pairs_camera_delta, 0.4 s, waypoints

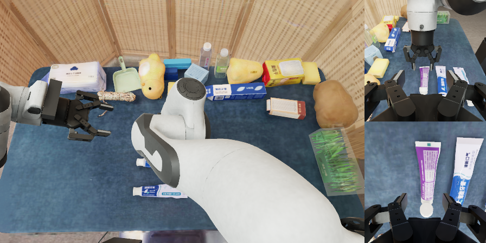R -63 45 769, -26 37 89, 3 93 -38, 58. L -216 -3 607, 84 18 52, 4 92 -38, 68. Camera 837, 1 -38 -93

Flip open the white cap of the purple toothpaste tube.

done
